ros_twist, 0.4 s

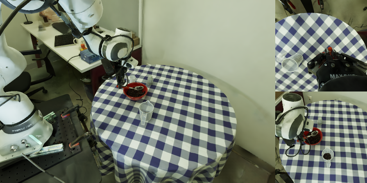R 473 82 115, -15 6 -99, 16 99 3, 18. Camera 194 -562 672, 41 64 -65, 84 -54 0

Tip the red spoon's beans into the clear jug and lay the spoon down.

twist: {linear: {x: -0.040, y: -0.023, z: 0.081}, angular: {x: -0.01, y: -0.03, z: -0.64}}
gripper: {position: 0.000}
